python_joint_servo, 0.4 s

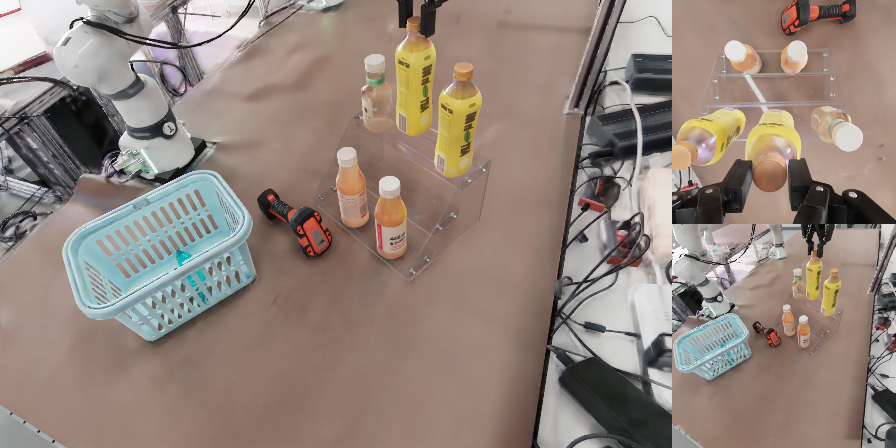R joints 7 25 -1 -64 0 89 124, 676 69 413, 0 0 -100, -89 46 0, 30. Camera 867 -620 748, -34 56 -76, 91 39 -12
arm.servo_j([0.115, 0.435, -0.017, -1.116, 0.005, 1.555, 2.164])
arm.gripper.move(0.030)

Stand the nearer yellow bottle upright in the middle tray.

arm.servo_j([0.078, 0.407, -0.039, -1.156, 0.015, 1.565, 2.105])
arm.gripper.move(0.000)
